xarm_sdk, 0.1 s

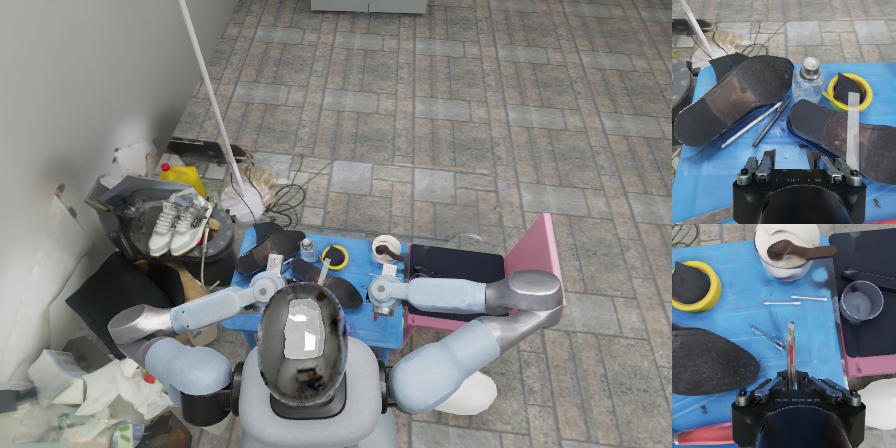R 334 -205 79, 27 -5 -96, -24 -97 -2, 11. L 398 101 121, 47 -7 -88, -17 -99 -1, 42. Camera -138 -39 1348, 52 -2 -85, -2 -100 1
right.set_servo_cartesian([334.0, -205.2, 79.2, -178.9, -15.7, -14.0])
right.set_gripper_position(91)
left.set_servo_cartesian([398.0, 101.5, 121.0, -179.3, -28.5, -10.1])
left.set_gripper_position(349)

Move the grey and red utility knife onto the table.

right.set_servo_cartesian([324.6, -232.3, 64.8, -179.6, -14.4, -13.2])
right.set_gripper_position(0)
left.set_servo_cartesian([401.0, 68.1, 119.3, -178.1, -26.0, -13.0])
left.set_gripper_position(341)
